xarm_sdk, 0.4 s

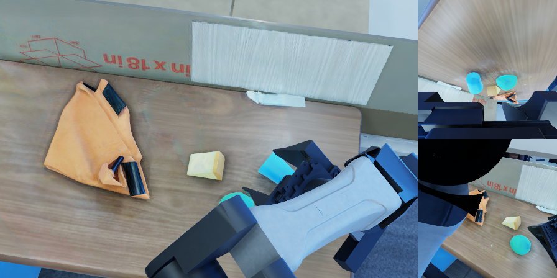R 330 -175 74, 31 50 -81, -87 49 -4, 74. Camera 43 -140 823, 40 7 -91, 17 -99 0
arm.set_servo_cartesian([330.3, -175.4, 74.3, -177.4, 35.8, -117.9])
arm.set_gripper_position(846)

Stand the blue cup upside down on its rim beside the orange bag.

arm.set_servo_cartesian([351.6, -194.5, 74.5, -178.3, 33.5, -119.1])
arm.set_gripper_position(850)
